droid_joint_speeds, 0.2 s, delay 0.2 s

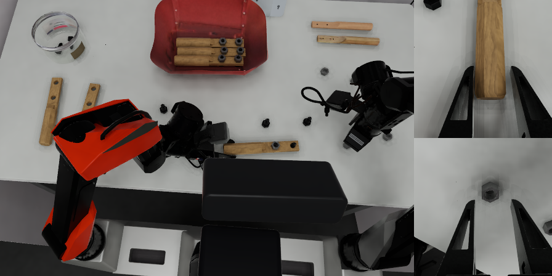R joints 8 104 -60 44 -3 -39, 259 -312 45, 1 0 -100, 77 -64 1, 30. L joints -44 120 -31 -49 -30 23, 225 -10 15, 9 -86 -50, -99 -11 0, 33. Camera -41 48 800, 35 0 -94, 4 -100 1

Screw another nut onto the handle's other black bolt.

[0.00, 0.07, 0.16, -0.24, 0.00, 0.00, 0.70, 0.00, 0.00, 0.00, 0.00, 0.00, 0.00, 0.69]
